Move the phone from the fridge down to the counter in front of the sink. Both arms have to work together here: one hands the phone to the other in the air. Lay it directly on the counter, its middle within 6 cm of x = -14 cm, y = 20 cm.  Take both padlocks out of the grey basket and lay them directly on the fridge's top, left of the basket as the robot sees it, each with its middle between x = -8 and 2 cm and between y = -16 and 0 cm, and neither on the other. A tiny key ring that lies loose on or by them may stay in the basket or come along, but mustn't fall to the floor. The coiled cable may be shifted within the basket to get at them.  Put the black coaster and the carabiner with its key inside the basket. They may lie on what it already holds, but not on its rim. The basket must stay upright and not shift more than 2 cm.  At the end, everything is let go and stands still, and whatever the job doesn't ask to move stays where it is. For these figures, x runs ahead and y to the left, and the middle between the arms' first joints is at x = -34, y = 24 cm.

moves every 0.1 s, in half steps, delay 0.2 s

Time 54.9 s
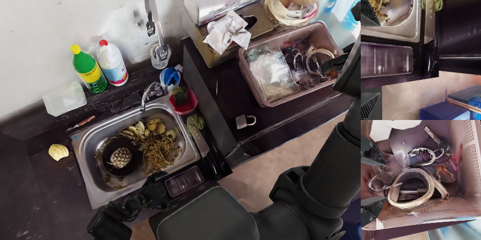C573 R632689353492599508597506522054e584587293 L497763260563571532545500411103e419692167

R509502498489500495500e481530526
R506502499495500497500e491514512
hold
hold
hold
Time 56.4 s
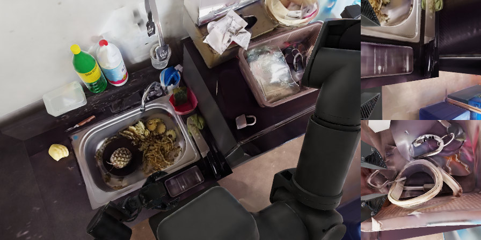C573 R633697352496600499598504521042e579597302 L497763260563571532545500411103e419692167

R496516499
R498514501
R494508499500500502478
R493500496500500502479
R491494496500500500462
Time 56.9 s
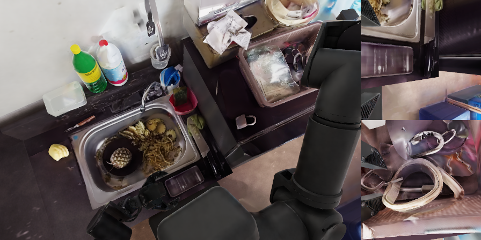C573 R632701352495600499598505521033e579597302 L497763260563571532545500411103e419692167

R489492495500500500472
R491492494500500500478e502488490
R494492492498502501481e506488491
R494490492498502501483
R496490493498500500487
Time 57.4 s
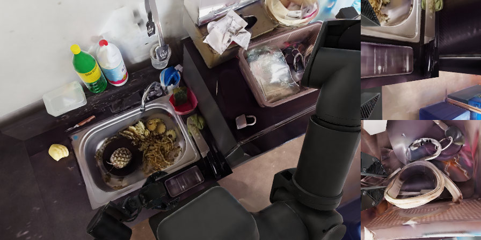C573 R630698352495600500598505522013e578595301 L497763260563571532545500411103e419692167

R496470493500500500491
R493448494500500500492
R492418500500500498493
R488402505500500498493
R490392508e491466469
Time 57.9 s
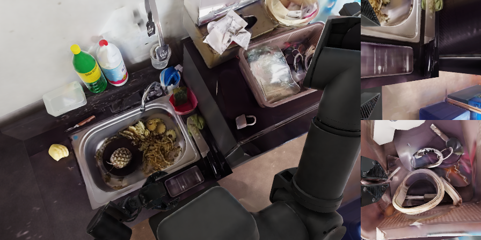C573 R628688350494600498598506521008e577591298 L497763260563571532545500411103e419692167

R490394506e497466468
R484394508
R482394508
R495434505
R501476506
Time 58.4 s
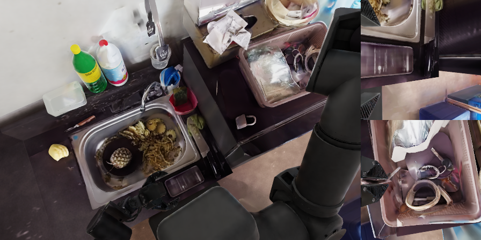C573 R624662351494600497598506521008e574585293 L497763260563571532545500411103e419692167

hold
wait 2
R494504501500496502493e500498498
R470516503495484505493e500500500
R435532505489468512493e496502501
R400544507484452517493e493504504
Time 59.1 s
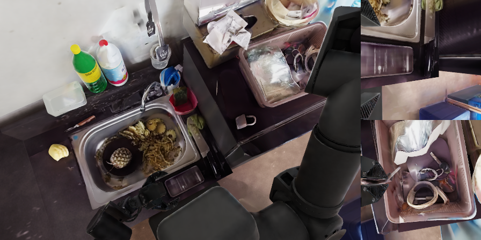C573 R623660351495600497597506525008e573584292 L497763260563571532545500411103e419692167

R375550498477438519493e491504504
R351550488474426523493e489504503
R337546475472418524493e487502503
R333536458469412525493e485502503
R339524444467408525493e483502502
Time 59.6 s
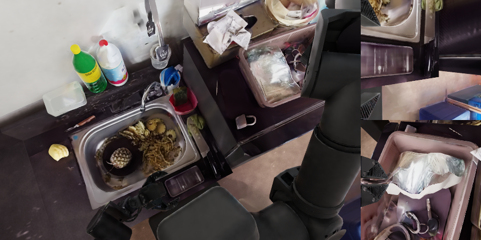C573 R589672348490594467560533573008e570585293 L497763260563571532545500411103e419692167

R353514436468408521493e484502500
R370504432469410517493e484500500
R393494431471414516493e486498499
R416488439476422513493e488498497
R438488450482436508493e491496496
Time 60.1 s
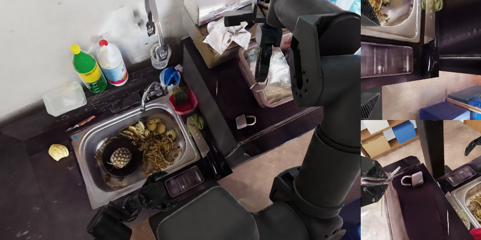C573 R560673333512581443495558582008e566585293 L497763260563571532545500411103e419692167

R453488464488452507493e493496496
R473492477493472504493e497498497
R488496489498488501493e499498498
R495498497
R496498499
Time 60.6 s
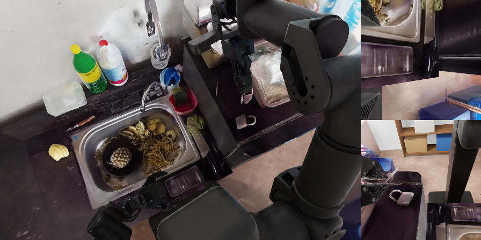C573 R552671326529577443466564569008e564585292 L497763260563571532545500411103e419692167

hold
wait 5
R501536506e496516517
R504618519e486554550
R512684517e478588573
R518664502494502499493e481584561
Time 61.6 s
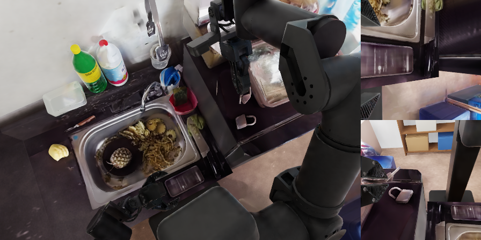C573 R551680328529578445465562570008e564588295 L497763260563571532545500411103e419692167

R514580493494502499493e491544531
R507522498
hold
hold
hold
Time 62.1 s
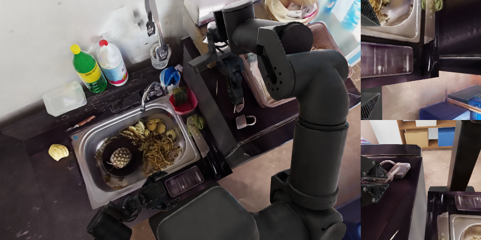C573 R553700329529577443465564568008e561599303 L497763260563571532545500411103e419692167

R502508500
R502516500
R502512500500500500514
R502506499500500500513
R500502500500500500511
hold
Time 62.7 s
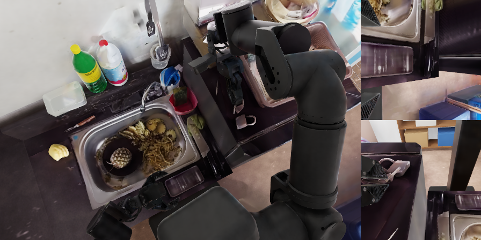C573 R553702329529577443465564568015e561600304 L497763260563571532545500411103e419692167

hold
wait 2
R495480513
R488458526
R477436519502500500538e514484491
R475422500502500500538e517466480
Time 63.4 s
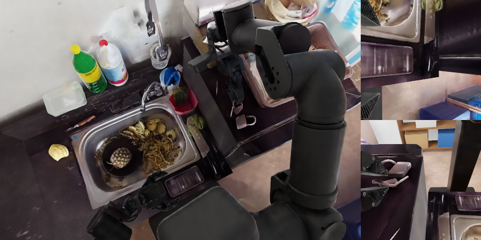C573 R552699331529576442466565568019e561598303 L497763260563571532545500411103e419692167

R472410487501500502540
R478404480501498502540
R484440488503498503540
R492478498504500501535
R499498498500500500521
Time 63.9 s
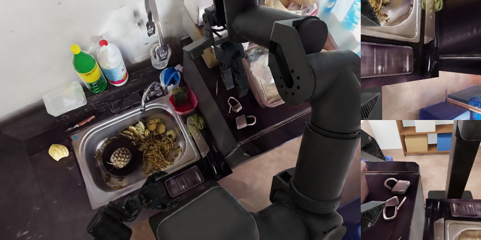C573 R548679329529577443465564568087e563592298 L497763260563571532545500411103e419692167

R498500500500500500510
hold
hold
hold
hold
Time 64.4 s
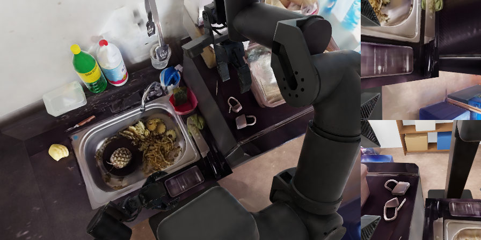C573 R548679328529577443465564568103e563591297 L497763260563571532545500411103e419692167

hold
hold
hold
hold
hold
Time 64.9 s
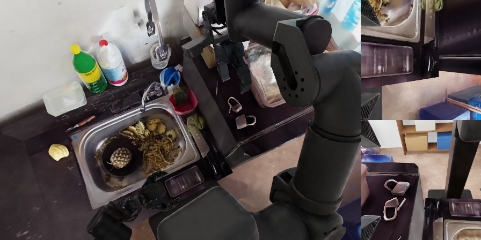C573 R547679328529577443465564568103e563590297 L497763260563571532545500411103e419692167

hold
hold
hold
hold
hold
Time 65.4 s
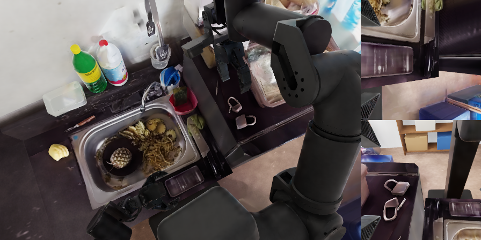C573 R547679328529577443465564568103e563591297 L497763260563571532545500411103e419692167

done
